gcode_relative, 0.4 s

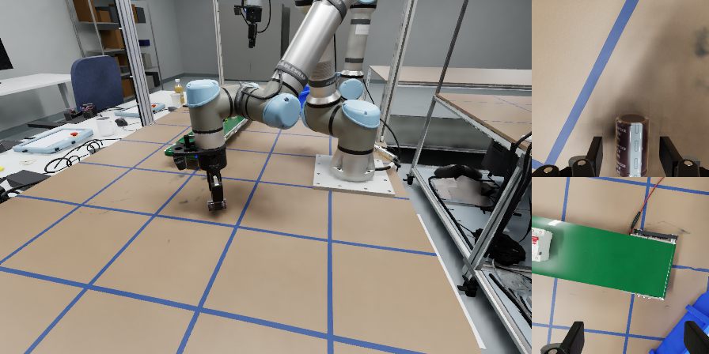R 495 -203 371, 10 -2 -100, 13 -99 3, 88. L 388 661 29, 0 0 -100, 48 -88 0, 54. Camera 128 1239 458, 17 -85 -49, -98 -20 0

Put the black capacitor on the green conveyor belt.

T2 G91 G1 X-0.1 Y0.4 Z-1.8 A0.1 B-0.2 C0.0 S14.0
